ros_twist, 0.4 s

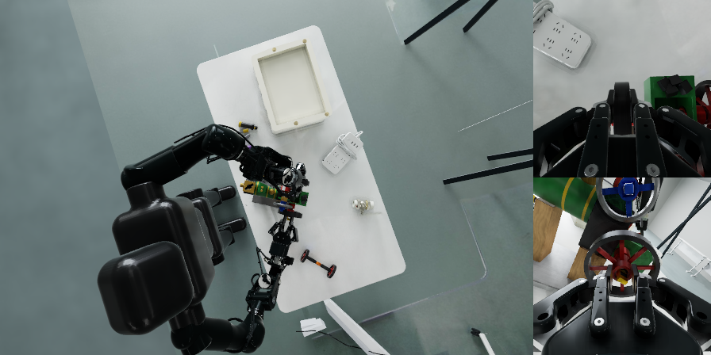R 386 -55 113, 59 80 -14, 73 -46 50, 28. L 488 66 161, 40 -24 -89, -54 -84 -1, 21. Camera 334 84 1414, 1 4 -100, 95 -32 0

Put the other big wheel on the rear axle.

right_twist: {linear: {x: 0.004, y: 0.007, z: 0.000}, angular: {x: 0.00, y: 0.00, z: 0.00}}
right_gripper: {position: 0.000}
left_twist: {linear: {x: 0.000, y: 0.000, z: 0.000}, angular: {x: 0.00, y: 0.00, z: 0.00}}
left_gripper: {position: 0.000}
